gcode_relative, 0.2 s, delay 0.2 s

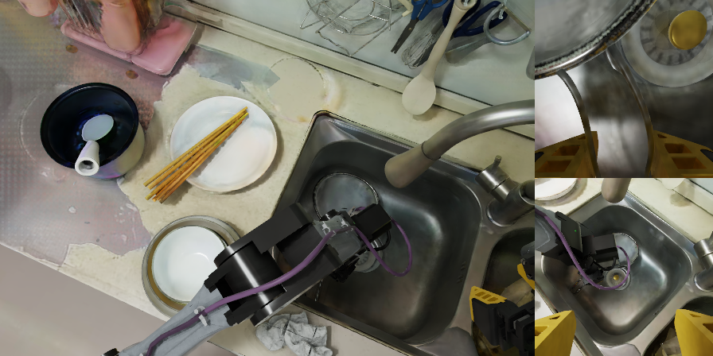R 165 -276 224, 64 32 -70, 45 -89 0, 64. L 257 -105 -168, 3 -2 -100, -62 -78 -1, 31. Camera 69 22 809, 35 1 -94, 6 -100 1

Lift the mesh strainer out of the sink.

T1 G91 G1 X0.0 Y0.0 Z0.0 A0.0 B0.0 C0.0 S63.8
T2 G91 G1 X0.8 Y-0.4 Z5.5 A0.0 B0.0 C0.0 S0.0
